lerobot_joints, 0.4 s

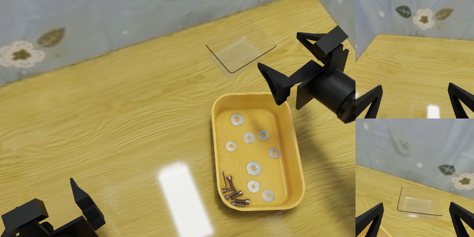R joints 29 -5 -1 126 5 -20 6, 460 -221 183, 96 8 -25, 12 -98 14, 89. L joints -32 4 3 -125 4 27 1, 441 246 144, 92 -1 -39, -2 -100 -1, 89. Camera 263 109 662, 35 -20 -92, -50 -87 0
{"right_j1.pos": 29.3, "right_j2.pos": -4.5, "right_j3.pos": -0.6, "right_j4.pos": 125.6, "right_j5.pos": 5.2, "right_j6.pos": -20.0, "right_j7.pos": 6.3, "right_grip.pos": 99, "left_j1.pos": -31.6, "left_j2.pos": 4.0, "left_j3.pos": 3.3, "left_j4.pos": -125.5, "left_j5.pos": 4.1, "left_j6.pos": 26.8, "left_j7.pos": 1.0, "left_grip.pos": 99}

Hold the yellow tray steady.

{"right_j1.pos": 28.4, "right_j2.pos": -6.2, "right_j3.pos": 3.5, "right_j4.pos": 126.4, "right_j5.pos": 23.8, "right_j6.pos": -7.3, "right_j7.pos": 22.1, "right_grip.pos": 99, "left_j1.pos": -31.6, "left_j2.pos": 4.0, "left_j3.pos": 3.3, "left_j4.pos": -125.4, "left_j5.pos": 4.1, "left_j6.pos": 26.8, "left_j7.pos": 1.0, "left_grip.pos": 99}
